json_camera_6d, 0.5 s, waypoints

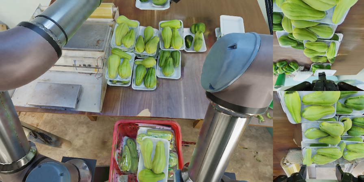R 139 -416 681, -60 30 74, -11 89 -44, 61. L 2 -421 676, 77 25 59, 1 -93 37, 0. Camera 752, -5 -44 -89
{"right": {"position": [0.139, -0.416, 0.681], "rotation": [0.791, 0.344, 0.506, -0.106, 0.891, -0.441], "gripper": 0.061}, "left": {"position": [0.002, -0.421, 0.676], "rotation": [-0.643, 0.279, 0.714, 0.012, -0.928, 0.373], "gripper": 0.000}}

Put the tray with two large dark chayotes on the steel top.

{"right": {"position": [0.097, -0.411, 0.683], "rotation": [0.790, 0.343, 0.508, -0.106, 0.892, -0.439], "gripper": 0.060}, "left": {"position": [-0.040, -0.417, 0.676], "rotation": [-0.641, 0.276, 0.716, 0.013, -0.929, 0.370], "gripper": 0.000}}
